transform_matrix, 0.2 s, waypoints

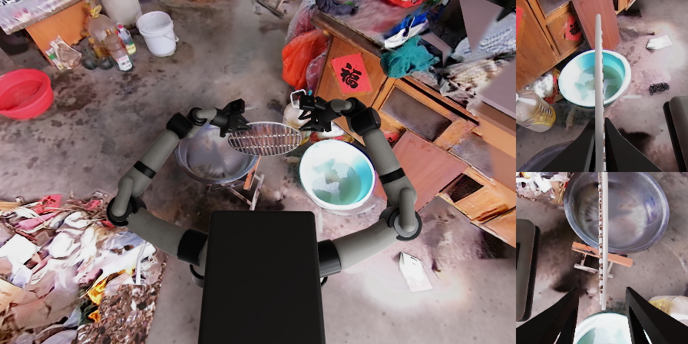R 435 -129 725, 12 67 -73, 99 1 17, 39. L 440 51 694, 10 -85 -52, -99 -2 -15, 7. Camera -190 6 1505, 49 1 -87, 3 -100 1
right matrix: -0.124 0.985 0.118 0.435 0.739 0.012 0.674 -0.129 0.663 0.171 -0.729 0.725; gripper: 0.039
left matrix: -0.119 -0.988 0.102 0.440 -0.532 -0.024 -0.847 0.051 0.839 -0.155 -0.522 0.694; gripper: 0.007

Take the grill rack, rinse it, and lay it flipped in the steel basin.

right matrix: -0.125 0.986 0.111 0.434 0.738 0.018 0.674 -0.128 0.663 0.166 -0.730 0.727
left matrix: -0.132 -0.985 0.107 0.440 -0.532 -0.021 -0.847 0.051 0.837 -0.168 -0.521 0.699; gripper: 0.000
